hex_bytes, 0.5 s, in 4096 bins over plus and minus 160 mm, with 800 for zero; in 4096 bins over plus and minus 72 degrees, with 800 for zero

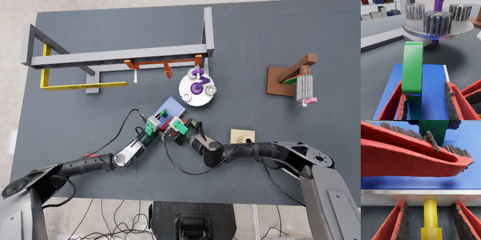R -67 702 84, -59 62 51, 66 0 75, 41. L -96 653 116, 64 25 73, 75 1 -66, 36. Camera 717, -7 99 15, 100 7 0

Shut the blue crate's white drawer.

8068018008008008009227947884E881881287BA2A
